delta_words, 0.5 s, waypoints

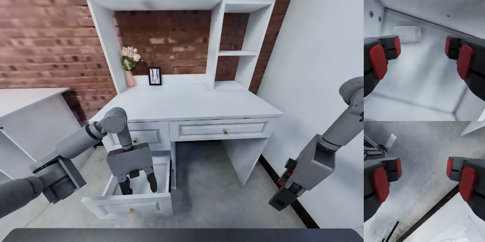R 427 557 256, -2 100 1, 74 1 67, 106. L -219 675 319, 7 98 -17, -96 2 -28, 106. Base. Camera 317, 0 56 83, 100 1 0

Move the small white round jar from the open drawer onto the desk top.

R right 0 tipaway 0 L right 35 up 7 near 3 tipnear 2 cw 2 tipright 3 B500500500
